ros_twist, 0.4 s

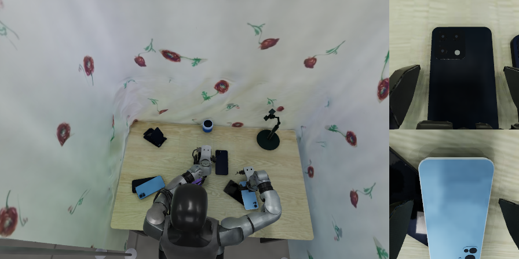R 249 -267 32, 8 1 -100, 20 -98 0, 81. L 402 -34 31, 69 2 -72, 2 -100 -1, 81. Camera -86 -6 1206, 48 3 -87, 9 -100 1

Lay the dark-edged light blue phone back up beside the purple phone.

right_twist: {linear: {x: 0.000, y: -0.003, z: -0.017}, angular: {x: 0.00, y: -0.01, z: 0.00}}
right_gripper: {position: 0.082}
left_twist: {linear: {x: -0.001, y: -0.002, z: 0.001}, angular: {x: 0.00, y: 0.00, z: 0.00}}
left_gripper: {position: 0.082}
